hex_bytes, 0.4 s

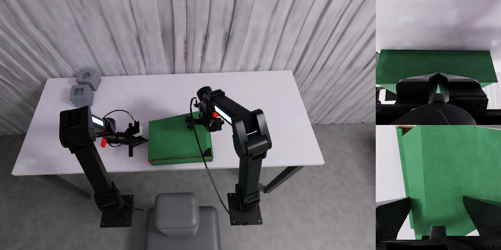R 42 877 479, -24 97 -1, -97 -24 -6, 80. L -215 949 462, 85 51 13, -14 -1 99, 0. Camera 1004, -1 87 50, 100 2 0

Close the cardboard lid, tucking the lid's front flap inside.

80183D8488018048050D28047FA801800800800FFF
